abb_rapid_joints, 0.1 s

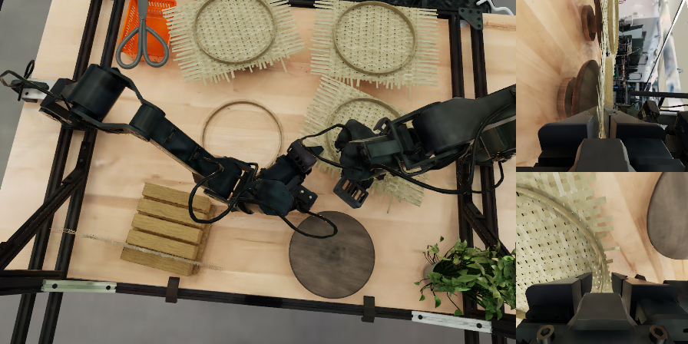R joints 22 88 62 -47 8 52, -96 -151 110, 4 29 -96, -86 50 12, 22. L joints -20 133 79 29 -62 71, -60 -85 102, 65 -73 -21, 11 -17 98, 1. Camera -305 20 829, 25 2 -97, 9 -100 1
T_ROB_R: MoveAbsJ [21.5,88.4,61.9,-47.5,7.9,51.9], vmax, fine, tool0;
T_ROB_R: g_MoveTo 21.7;
T_ROB_L: MoveAbsJ [-20.2,132.7,79.2,29.4,-61.8,70.7], vmax, fine, tool0;
T_ROB_L: g_MoveTo 1.3;

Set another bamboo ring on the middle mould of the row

T_ROB_R: g_MoveTo 22.1;
T_ROB_L: MoveAbsJ [-20.2,132.8,79.2,29.3,-61.7,70.7], vmax, fine, tool0;
T_ROB_L: g_MoveTo 41.2;
